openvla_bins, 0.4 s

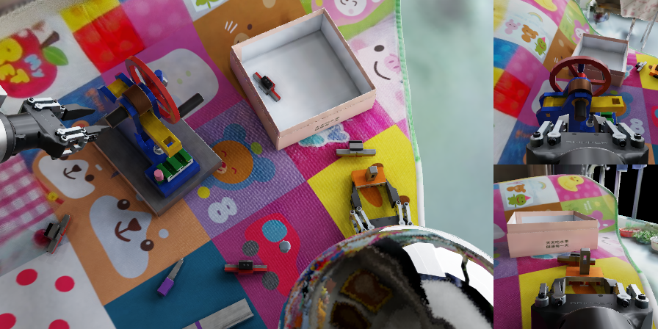R 215 35 1185, -15 -77 62, 99 -14 6, 55. L -224 -66 1008, 53 -17 83, 67 68 -29, 36. Camera 1113, 0 -39 -92

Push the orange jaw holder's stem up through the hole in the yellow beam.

128 128 128 128 128 128 178 128 128 128 128 128 128 90
